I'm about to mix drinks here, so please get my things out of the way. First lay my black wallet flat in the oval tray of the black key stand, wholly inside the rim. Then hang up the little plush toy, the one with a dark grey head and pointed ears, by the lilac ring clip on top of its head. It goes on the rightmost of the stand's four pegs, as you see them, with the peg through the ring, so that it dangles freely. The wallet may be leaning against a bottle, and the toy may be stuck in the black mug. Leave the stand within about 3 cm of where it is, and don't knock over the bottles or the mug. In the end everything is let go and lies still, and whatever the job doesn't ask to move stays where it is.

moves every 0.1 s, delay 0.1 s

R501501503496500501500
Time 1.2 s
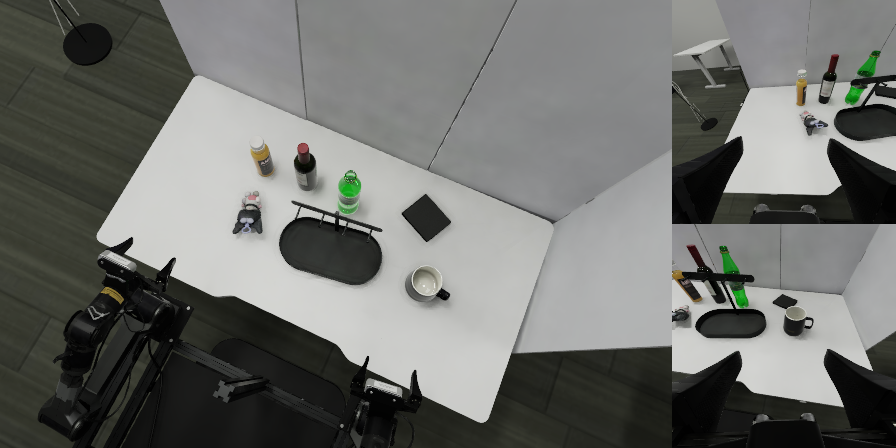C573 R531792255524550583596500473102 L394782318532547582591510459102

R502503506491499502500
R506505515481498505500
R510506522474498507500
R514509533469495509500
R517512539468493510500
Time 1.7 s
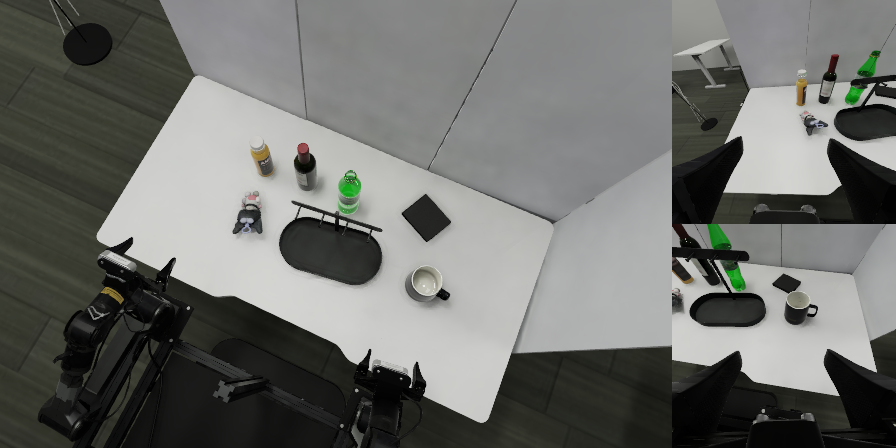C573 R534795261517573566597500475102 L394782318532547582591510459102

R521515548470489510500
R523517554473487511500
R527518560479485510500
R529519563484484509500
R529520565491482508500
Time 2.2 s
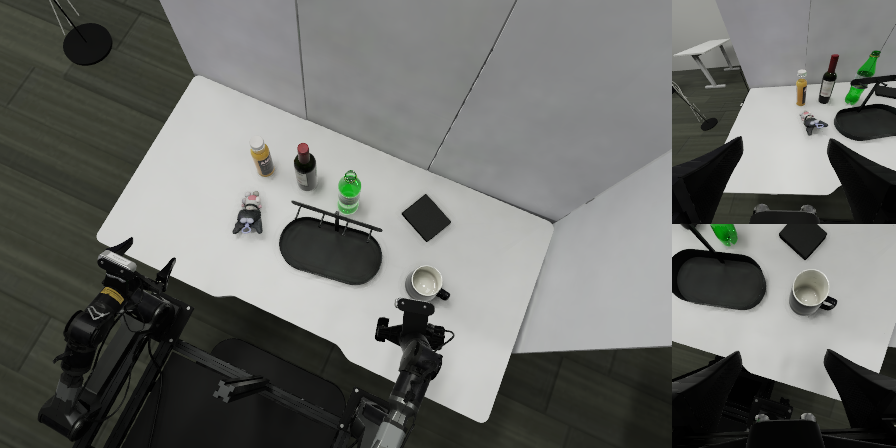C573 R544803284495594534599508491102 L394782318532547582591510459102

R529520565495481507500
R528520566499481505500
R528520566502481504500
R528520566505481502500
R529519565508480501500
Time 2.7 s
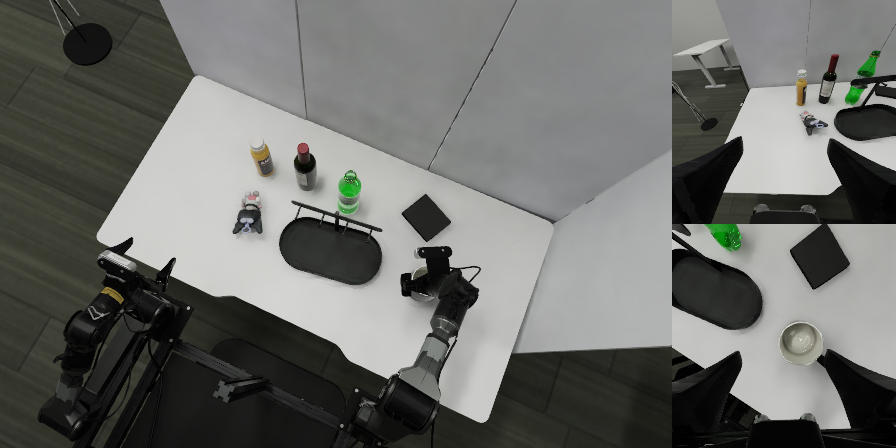C573 R557814316480594529597514519102 L394782318532547582591510459102

R529519565510480500500
R528520565512480499500
R523525564513479498500
R518529563513478497500
R510536552511479498500
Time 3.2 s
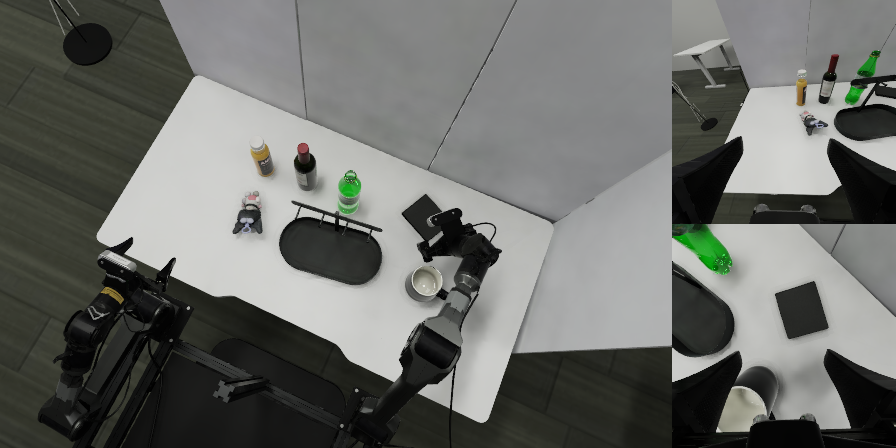C573 R569826343473589538588506548102 L394782318532547582591510459102

R503541542509480499500
R497535526506484501500
R493526516504488501500
R493511508503492501500
R494501505502496501500
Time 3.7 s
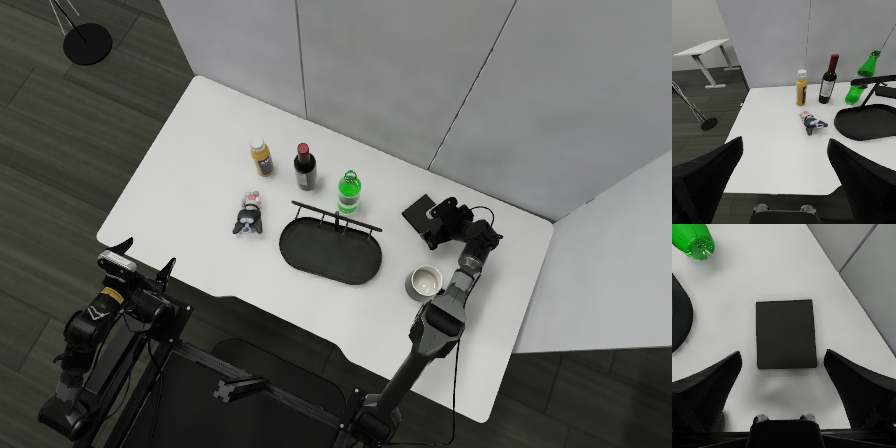C573 R569839352467586539579502562101 L394782318532547582591510459102

R495497503
R496497502
R496497501
R496497501
R496498501
R497498501
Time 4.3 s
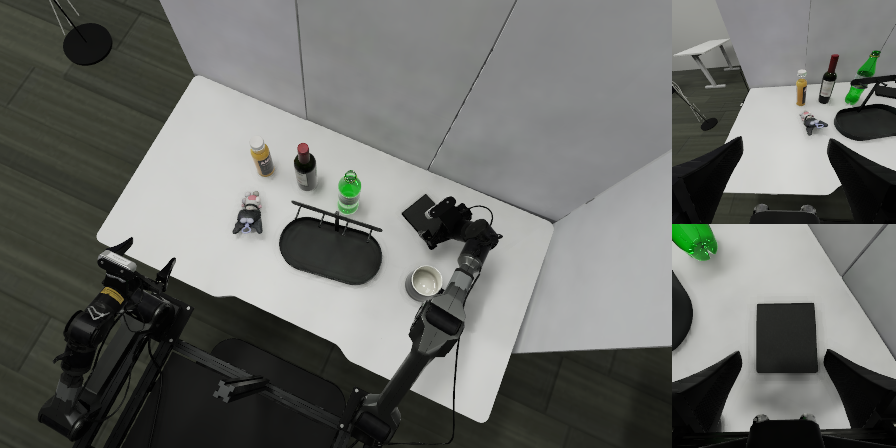C573 R568838352466586539578502563101 L394782318532547582591510459102

hold
hold
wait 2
R503504502502500502500
R504508504505500504500
R503515507506499505500
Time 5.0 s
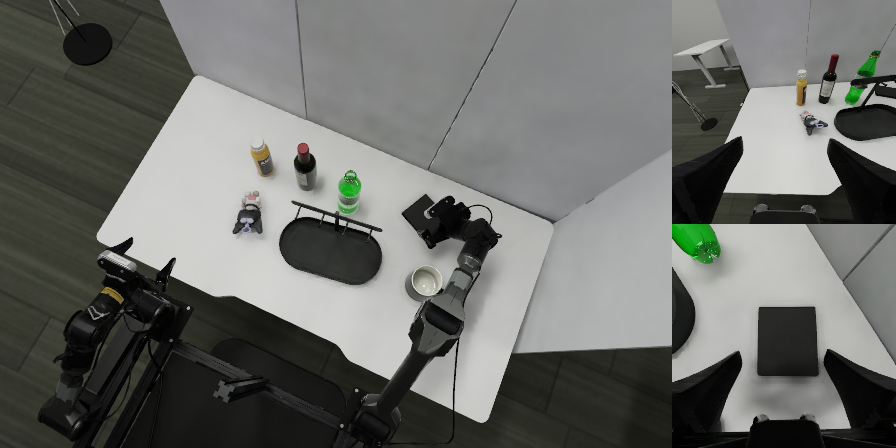C573 R567839354462583541576503565101 L394782318532547582591510459102

R503520509507500505500
R500521511505501503500
R497520513503501501500
R498516511
R497512510
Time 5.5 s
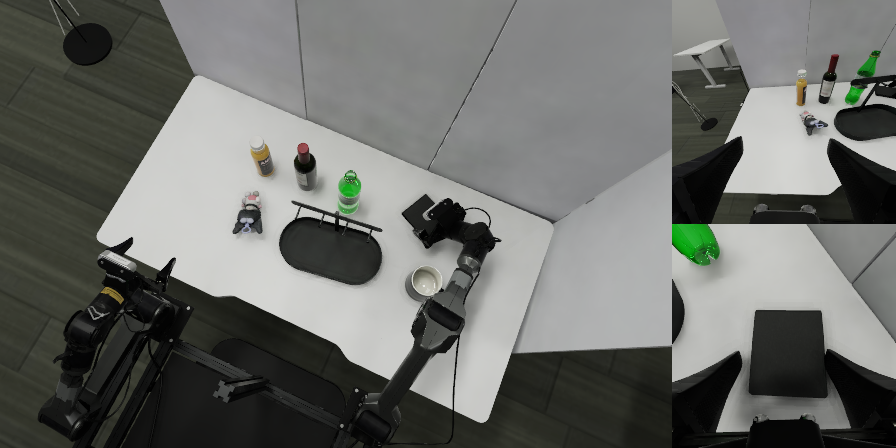C573 R566846357458580544576504565101 L394782318532547582591510459102

R498509507
R500505505
R502503503501502500478
R502502502501502500478
R502502502500502500488
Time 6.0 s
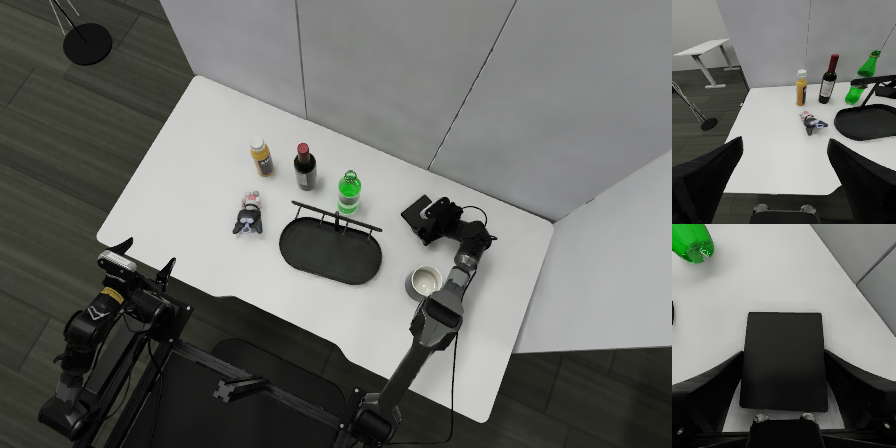C573 R564847358458579544576503565089 L394782318532547582591510459102

R502502501500501499491
R501502501500501500491
R501501501500501499491
hold
hold
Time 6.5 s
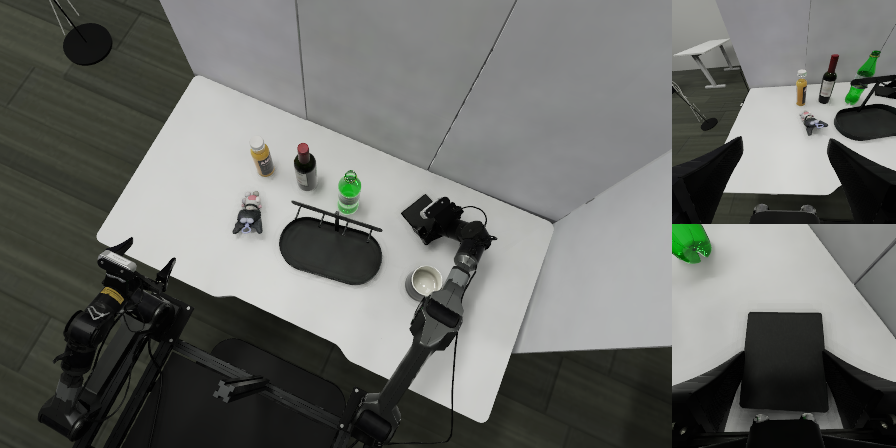C573 R565848359459579545576503565089 L394782318532547582591510459102

hold
hold
R500493499
R500485499499502499490
R498468493495508497490
R496451487492515495490
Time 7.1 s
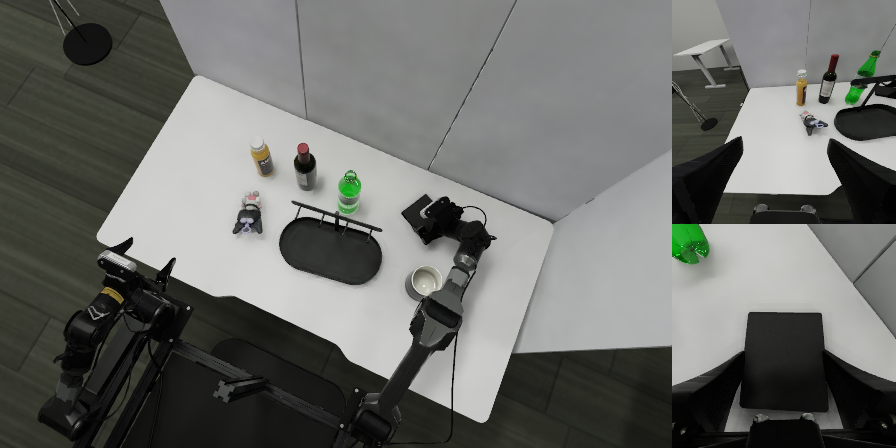C573 R564846357461581544578504562089 L394782318532547582591510459102

R492439476488524493490
R488437466485530492490
R483445454485534491490
R479454446486535490490
R474466442490533489490
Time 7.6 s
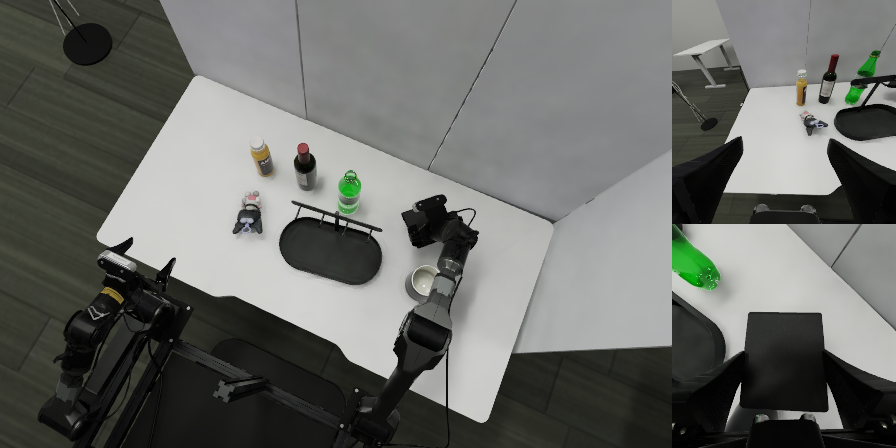C573 R558823342488593535596503527089 L394782318532547582591510459102

R471473441493531488490
R466483442497527487490
R463490444499523487490
R457499451503517487490
R453504457506512487490
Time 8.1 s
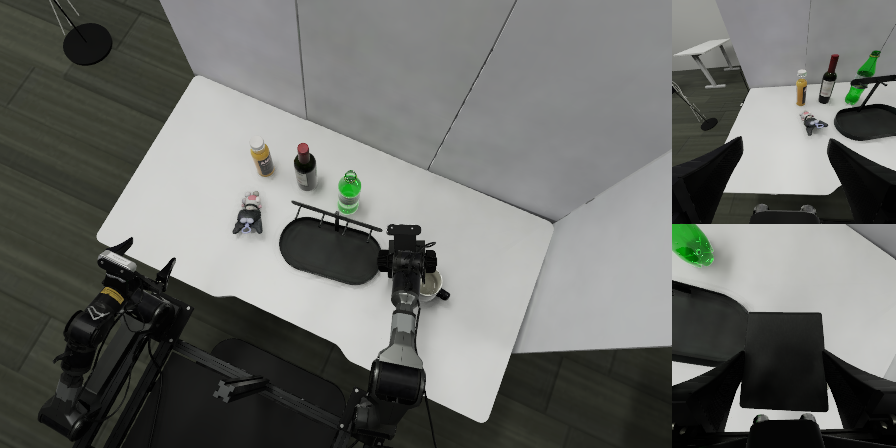C573 R539818315519595526598483491089 L394782318532547582591510459102

R446508475511507489490
R442510491514503491490
R440511512518502495490
R439512525520502498490
R440515535521503502490
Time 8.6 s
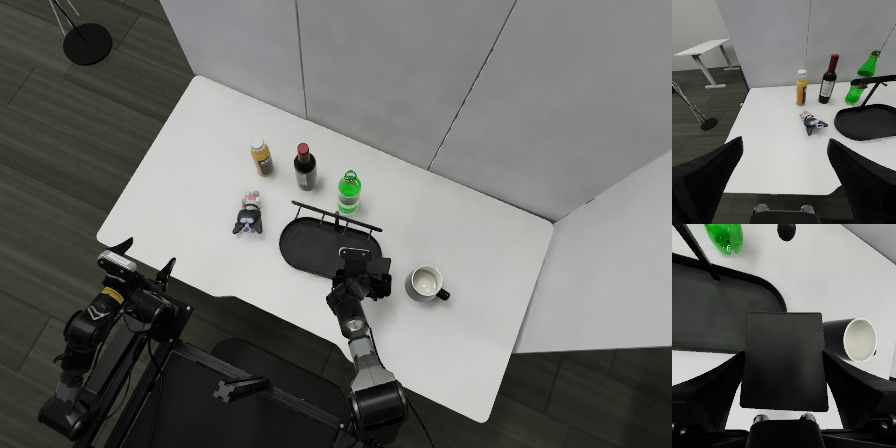C573 R513824314529585544596476483089 L394782318532547582591510459102

R440517539521504505490
R444514541521505510490
R446512540520506512490
R460507531516505511490
R473504523512504508490
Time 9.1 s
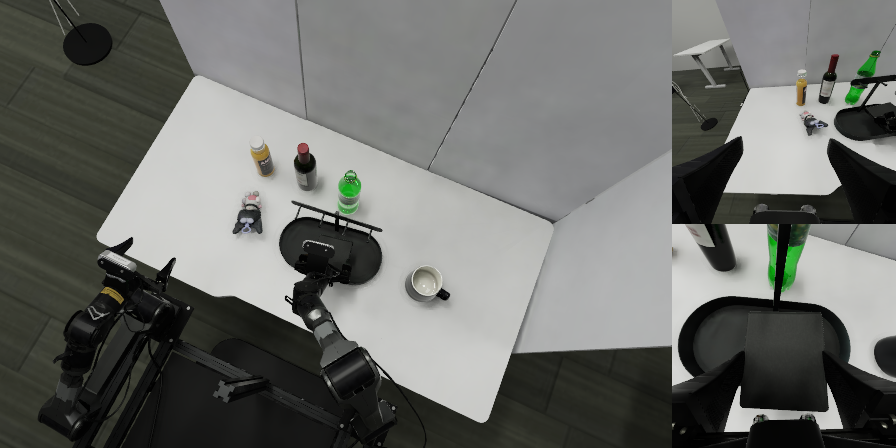C573 R491831327521576562596495473089 L394782318532547582591510459102

R488499515507502504490
R496497510504501501490
R500496506
R501496505
R502496505
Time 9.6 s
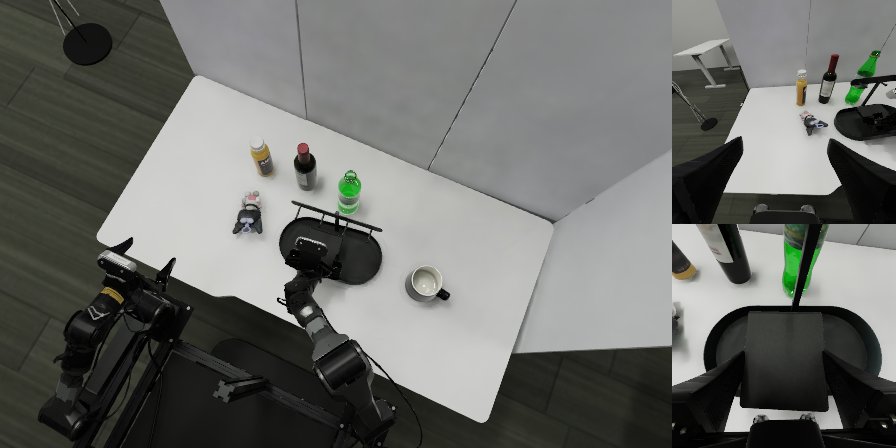C573 R489832329519574564596499472089 L394782318532547582591510459102

R502496505
R502497504
R502498503
R503499501
R503499500
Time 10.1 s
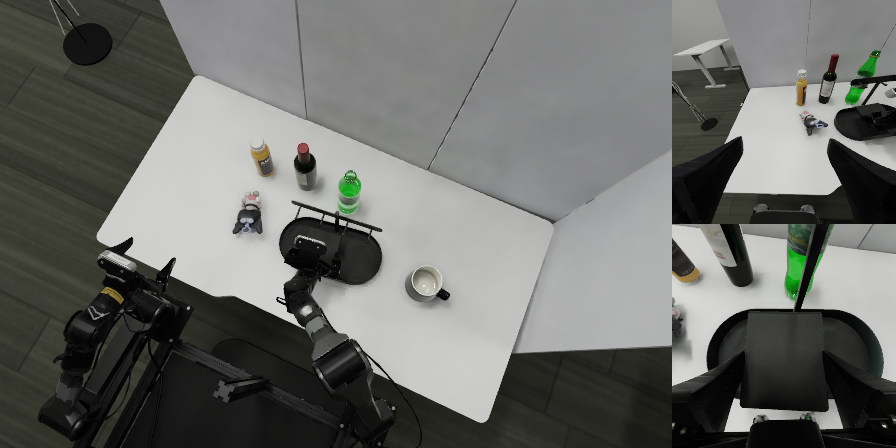C573 R488831330519573565596499473089 L394782318532547582591510459102

R503499500
R502499500
hold
hold
hold
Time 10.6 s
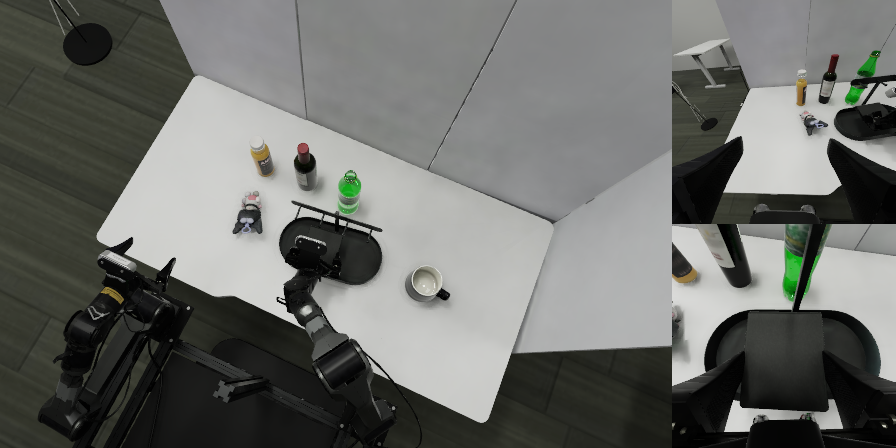C573 R489831330520573565596498472089 L394782318532547582591510459102

R502503503
R503506505
R501515508499500500490
R501523510498500501490
R499529508496499502490
R497532505494499504490
R496529502493499504490
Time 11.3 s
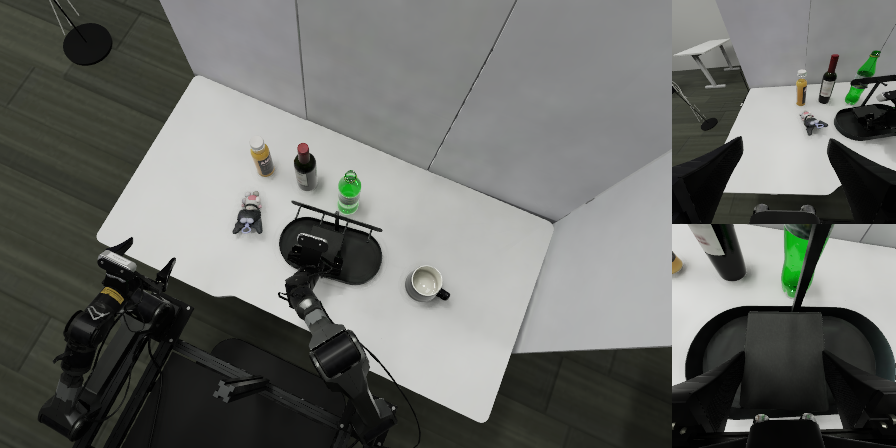C573 R490840333521575563596496472089 L394782318532547582591510459102

R496525500493499504490
R497518499494499504490
R497512499495499503490
R497507500496499503490
R497505499498499502490
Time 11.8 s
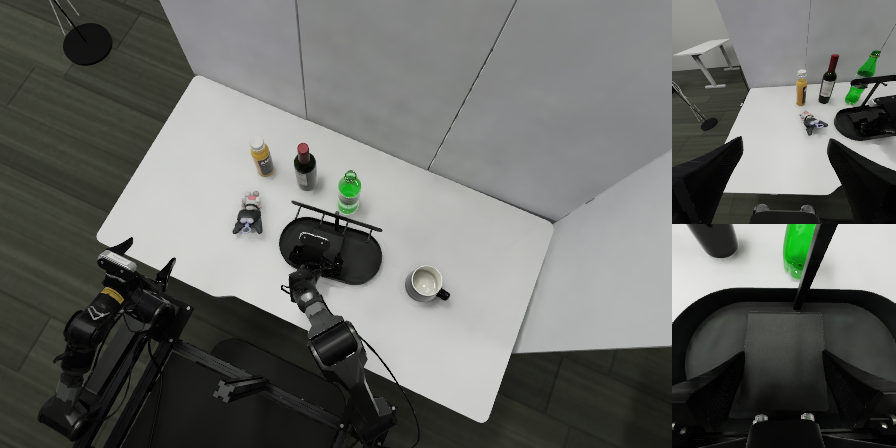C573 R490846333519580557596497472089 L394782318532547582591510459102

R497505499498499502514
R498505499499499502513
R497504499499499501508
R497504498
R498504498
